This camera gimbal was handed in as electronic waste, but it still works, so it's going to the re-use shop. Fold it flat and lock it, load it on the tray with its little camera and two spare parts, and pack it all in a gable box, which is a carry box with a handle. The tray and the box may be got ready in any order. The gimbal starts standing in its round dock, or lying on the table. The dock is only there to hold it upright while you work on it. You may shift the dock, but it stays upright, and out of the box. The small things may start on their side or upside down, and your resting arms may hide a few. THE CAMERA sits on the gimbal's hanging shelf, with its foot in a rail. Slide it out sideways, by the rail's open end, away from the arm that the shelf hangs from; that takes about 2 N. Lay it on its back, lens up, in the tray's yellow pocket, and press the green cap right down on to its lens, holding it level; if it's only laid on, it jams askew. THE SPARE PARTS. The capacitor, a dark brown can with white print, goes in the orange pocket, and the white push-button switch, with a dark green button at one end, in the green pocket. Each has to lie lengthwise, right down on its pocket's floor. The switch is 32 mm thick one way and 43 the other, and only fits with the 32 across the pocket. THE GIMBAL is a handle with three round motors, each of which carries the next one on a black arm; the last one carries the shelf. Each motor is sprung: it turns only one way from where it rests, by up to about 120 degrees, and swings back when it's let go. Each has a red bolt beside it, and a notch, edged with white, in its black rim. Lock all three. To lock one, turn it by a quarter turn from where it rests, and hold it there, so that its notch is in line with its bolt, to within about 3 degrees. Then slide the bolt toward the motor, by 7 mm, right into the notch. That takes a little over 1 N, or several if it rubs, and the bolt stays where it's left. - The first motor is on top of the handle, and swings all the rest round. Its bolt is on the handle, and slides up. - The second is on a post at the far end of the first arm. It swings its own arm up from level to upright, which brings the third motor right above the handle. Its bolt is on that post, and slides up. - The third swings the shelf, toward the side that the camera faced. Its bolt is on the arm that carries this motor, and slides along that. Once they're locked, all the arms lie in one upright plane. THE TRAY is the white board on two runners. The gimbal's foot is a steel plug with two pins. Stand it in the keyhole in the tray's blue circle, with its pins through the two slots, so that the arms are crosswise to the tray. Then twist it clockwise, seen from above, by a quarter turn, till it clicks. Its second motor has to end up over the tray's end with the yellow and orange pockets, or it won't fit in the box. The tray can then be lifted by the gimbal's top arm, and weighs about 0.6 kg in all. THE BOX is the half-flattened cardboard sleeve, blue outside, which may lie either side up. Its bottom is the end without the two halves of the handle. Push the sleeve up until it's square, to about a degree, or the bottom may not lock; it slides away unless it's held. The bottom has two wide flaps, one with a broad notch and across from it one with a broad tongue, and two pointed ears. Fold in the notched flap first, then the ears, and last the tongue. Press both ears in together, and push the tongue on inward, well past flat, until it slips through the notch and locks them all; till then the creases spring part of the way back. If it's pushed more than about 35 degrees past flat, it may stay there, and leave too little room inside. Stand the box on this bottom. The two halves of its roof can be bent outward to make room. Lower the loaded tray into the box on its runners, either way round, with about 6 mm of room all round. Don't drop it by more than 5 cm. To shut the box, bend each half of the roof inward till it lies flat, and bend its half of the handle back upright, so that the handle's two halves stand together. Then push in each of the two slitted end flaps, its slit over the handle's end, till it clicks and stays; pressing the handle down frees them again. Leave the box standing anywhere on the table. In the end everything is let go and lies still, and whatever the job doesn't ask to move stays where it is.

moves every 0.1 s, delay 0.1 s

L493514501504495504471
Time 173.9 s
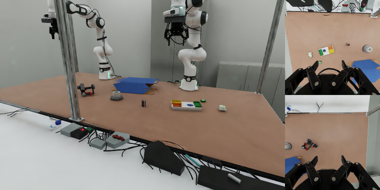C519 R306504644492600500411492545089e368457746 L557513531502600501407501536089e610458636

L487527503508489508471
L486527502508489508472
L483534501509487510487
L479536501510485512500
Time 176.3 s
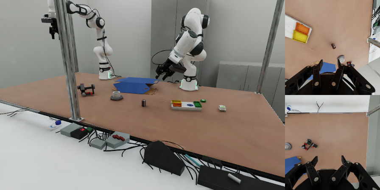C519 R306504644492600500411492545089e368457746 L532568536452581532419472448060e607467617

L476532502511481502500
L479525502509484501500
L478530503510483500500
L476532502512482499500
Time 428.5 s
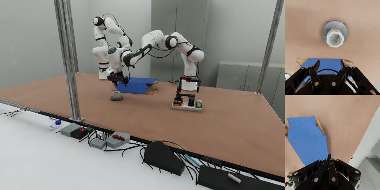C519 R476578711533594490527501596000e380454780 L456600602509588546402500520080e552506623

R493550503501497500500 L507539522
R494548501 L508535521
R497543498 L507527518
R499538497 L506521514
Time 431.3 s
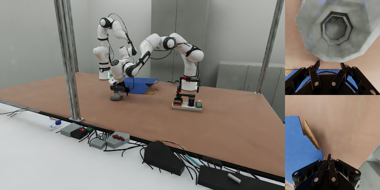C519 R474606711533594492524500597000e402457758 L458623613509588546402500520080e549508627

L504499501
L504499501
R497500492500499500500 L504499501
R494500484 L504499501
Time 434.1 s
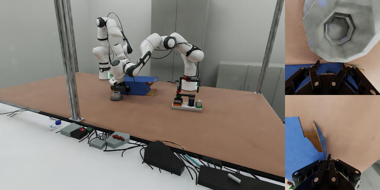C519 R466597677534594492518502598000e397457751 L458623613508588546402499519080e550507626

R492492500 L502499502
R493493501 L502499502
R493493501 L502499502
R492493501 L502499502
R492493501 L502499502
R492493502 L502499501
R493493502 L502499501
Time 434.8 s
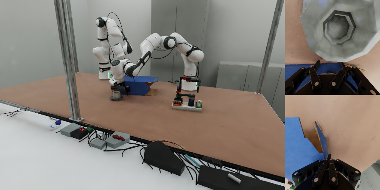C519 R466597677534594492519502598000e397457751 L458623614508588547402499519080e550507626

R493493502 L502499500
R493493502
R493493502 L501499499
R493493502 L501499498
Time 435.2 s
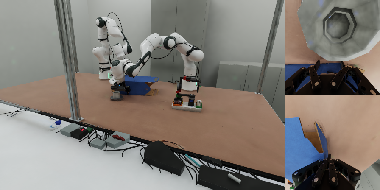C519 R466597677534594492519502598000e397457751 L458623614509588547402499519080e550507627

R493493502 L501499498
R495493502 L501499498
R497494503 L501499498
R498496504 L501499498
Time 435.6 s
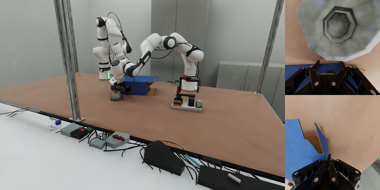C519 R465596676533594493519501598000e396457751 L458623614509588547402500519080e550507627

R499498505 L501499498
R499499505 L500499498
R499499505 L500499498
R498499504 L500499498
R498499503 L500499498
R498499503 L500499498
R498499503 L500499498
R499499503 L500499498
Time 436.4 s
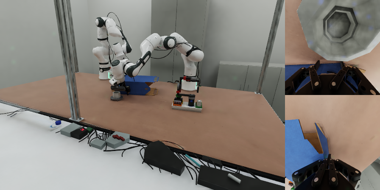C519 R465595676534594493520500598000e396456751 L459623614509588547402500519080e550507627

R499499503
R499499503
R499499504
R499499504
R500499504
R494499511 L498487491
R489500519 L496474483
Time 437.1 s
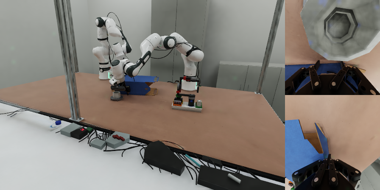C519 R464595676533594493519500598000e396456752 L459622614509588546402500520080e550507627

R484500526 L494463476
R486499524 L493468478
R479498520500500498500 L493466480
R471499515 L494465483
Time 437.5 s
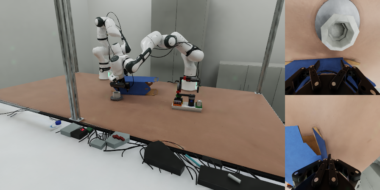C519 R461596680532594494520500598000e394456754 L459613610510588547402500520080e551504626

R463500512499499497500 L494460484
R470500510499499497500 L495469486
R469500510499499496500 L496466488497498500500
R469500511499498495500 L497465490495497499500
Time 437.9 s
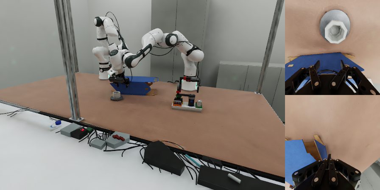C519 R451597681534594493520500598000e390455757 L458601608509588547402499521080e553501626

R465500512499498494500 L498459492493497499500
R472499511499498495500 L498467493494497499500
R471498510498499495500 L503467500491497500500
R469498510498499494500 L509469507488497500500
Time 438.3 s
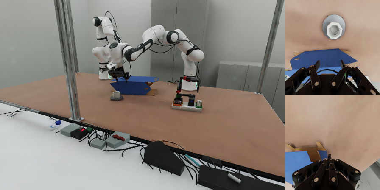C519 R442598682537593493519499598000e386454759 L457590607508589544402498521080e555495628

R465499511498499494500 L514469512486497501500
R462500507498499493500 L520477521484496502500
R462500503498499493500 L527486528484496502500
R464501499498499493500 L533495533484496503500
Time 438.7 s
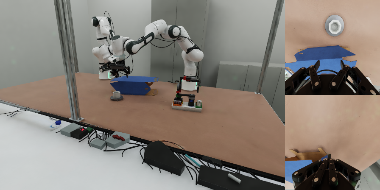C519 R431599683541591493519499598000e383453761 L459580612507594535402500520080e561484634

R475500499498499494500 L527501524488497502500
R481502491498499494500 L528504524488497502500
R485503484498499494500 L527506523487496503500
R485505475498499494500 L526507526485496504500
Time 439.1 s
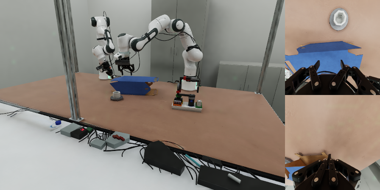C519 R422599681545589493518499598000e380453761 L467579621506596526402501520080e569473642

R489506475498500496500 L520504521488497504500
R490512469498500496500 L521502525488497504500
R492517465499499497500 L521500525487497504500
R492520460500499496500 L523501528485496505500
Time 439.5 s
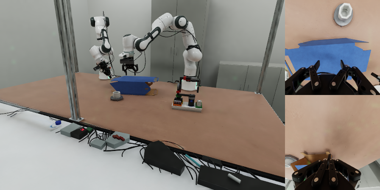C519 R418598675551586491517500598000e380454758 L475582631505599515402502518080e578466649

R493520466 L516500522488497505500
R492521461500500497500 L512506519491498505500
R492522456499499497500 L508513512493498505500
R493521457498499496500 L504516507494498504500
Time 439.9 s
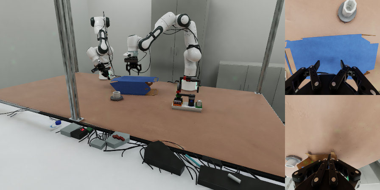C519 R416600666554584491517499599000e383456749 L482583640504600505402503517080e585462653

R494523452498499496500 L499512503495498504500
R495526450499499495500 L494505501496498504500
R497525454499499496500 L490499499496498504500
R500527453499500496500 L488496498497498504500
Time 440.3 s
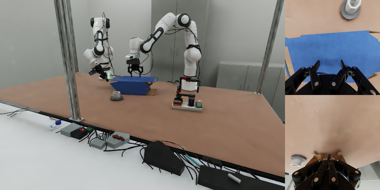C519 R414602655559581491516499599000e386459738 L485588641503600503402503517080e586461654

R503528455498500496500 L488495499497498504500
R505527459498499496500 L488495499497498504500
R505525465498499497500 L488495499497498503500
R506524470 L489495499497498503500
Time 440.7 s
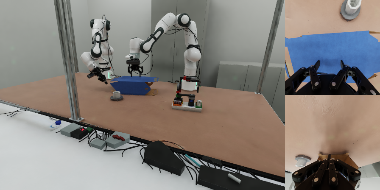C519 R414605644562578491516499599000e388464728 L485588641503600502401503517080e586461654

R507521474 L489495499497498503500
R508519478 L489495499497498503500
R508518481 L489495499497498503500
R507517483 L489495499497498503500
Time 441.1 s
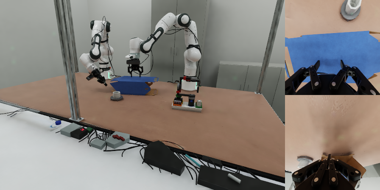C519 R415608638562578491515499599000e390468722 L485588641503600502401503517080e586461654

R507517484 L489496500498499503500
R507517485 L491497500
R507517485499501498500 L494498500
R506517487 L495499499
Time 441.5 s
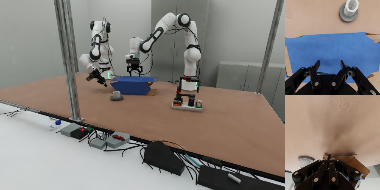C519 R415609635562578491515500599000e390470720 L484587641501600500401501516080e586461654

R506516490 L496499499
R505515492 L496499499
R506514494 L496499499
R506513494 L496499499
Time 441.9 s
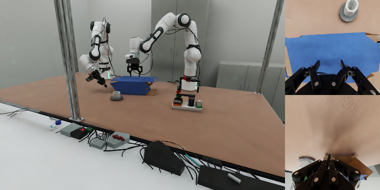C519 R415609633563577491515499599000e390471719 L484587641501600500401501516080e586461654

R506513494 L496500499
R506513494 L496500499
R506513495 L497500499
R506513495 L498501499
R505513496 L498501499
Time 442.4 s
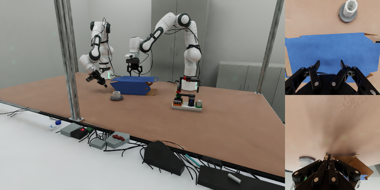C519 R415609633563577490516500599000e390471719 L483587641500600500401500516080e586461654

R503511496 L498501499
R503509496 L498501499
R502508497 L498501499
R501506498 L498501499
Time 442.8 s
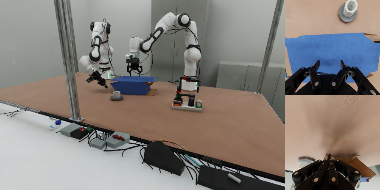C519 R416612633564576490516500599000e391472717 L483587641500600500401500516080e586461654

R500503498 L498501499
L498501499
L499502499
L499502499
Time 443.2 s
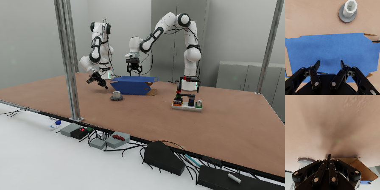C519 R417613632564576490515500599000e391473716 L483587641500600500401500516080e586461654

L499502499
L499502499
L499502499
L499502499
L499502499
L499502499
L499502499
L500507500
L501511502500499500500
L501511502
L502512503
R500498501 L503512503500499500500
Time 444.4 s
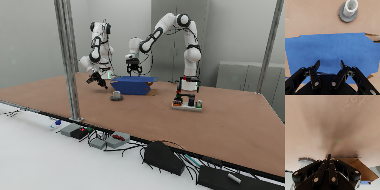C519 R417613632564576490515500599000e391473716 L483588641500600500401500515080e585461654

R501498501 L504511503
R501498501 L504509503
R501498502 L504508502
R500498502 L504508502
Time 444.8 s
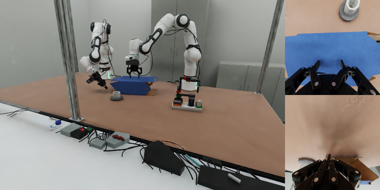C519 R417613632564576490515500599000e391473716 L482591642501600500401501514080e584462654

R500499502 L505509501
R500499502 L505509501
R500499502 L505508501
R500499502 L504506501
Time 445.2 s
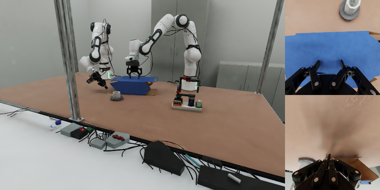C519 R417613632564576490515500599000e391473716 L482592642501600500401501514080e583463654

R500499502 L505505501
R500499502 L505505501
R500499502 L505505501
R499500502 L505505501
R499500502 L505505501
R499500502 L505505501
R499500502 L505505501
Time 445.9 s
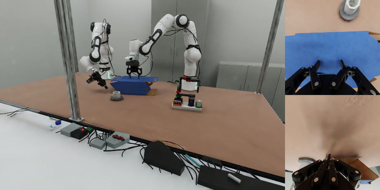C519 R417613632564576490515500599000e391473716 L482592642500600500401500514080e583463654

L505505501
L505505501
L505505501
L505505501
L505505501
L505505501
L505505499
L505505496
L504504493
L504504490
L503503487
L503503485
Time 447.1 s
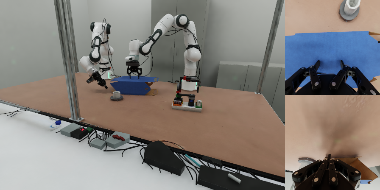C519 R417613632564576490516500599000e391473716 L482592642500600500401500514080e583463654

L503503486
L503503489
L503504492
L503504493
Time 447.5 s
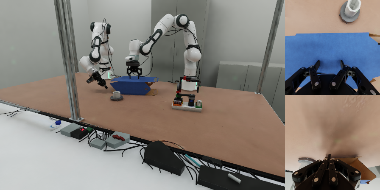C519 R417613632564576490516500599000e391473716 L482592640500600500401500512080e583463654

L503504493
L503504494
L503504494
L503504494
L503504491
L503505489
L503505489
L503505490
L503505493
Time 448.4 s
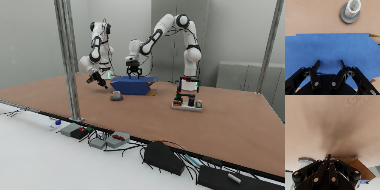C519 R417613632564576490516500599000e391473716 L482592638499600499401499512080e583463653

L503505494
L503505495
L503505495
L503505495
L503505495
R505503495 L503506496
R510507490500499500500 L502506496
R514509486500498500500 L502507497
R516512483 L502507497
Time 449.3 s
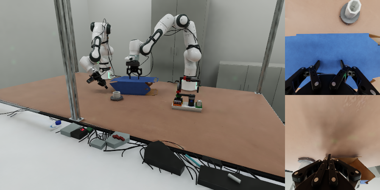C519 R417612632564576490515500599000e391473716 L482592638499600499401499512080e583463653

R514514483 L501507497
R512518484 L501507497
R510520485502499501500 L501507497
R509520485 L501507497
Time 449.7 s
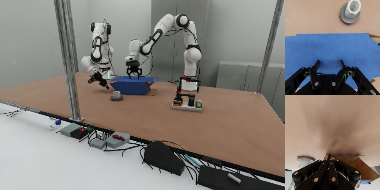C519 R421613630564576490513501599000e392474715 L482592638499600499401499512080e583463653

R508518486 L501507497
R507519488 L501507497
R505520491 L501507497
R504518492 L501507497
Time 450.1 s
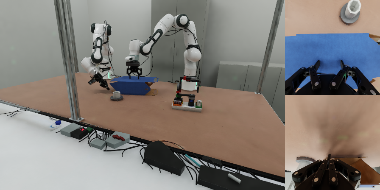C519 R422615628564576491513501599000e393476713 L482592638499600499401499512080e583463653

R504516492 L501507497
R504513492 L501507497
R504511492 L501507497
R504511492 L501507497
